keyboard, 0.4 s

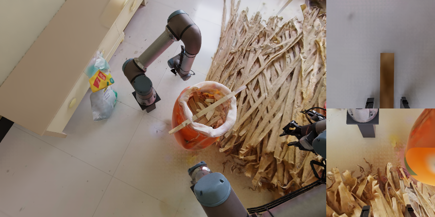R 568 775 61, -10 99 -9, -54 2 84, 46. L 178 1477 773, 0 100 0, -100 0 4, 35. Camera 1490, 0 97 26, 100 0 0

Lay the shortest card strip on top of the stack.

L> x9
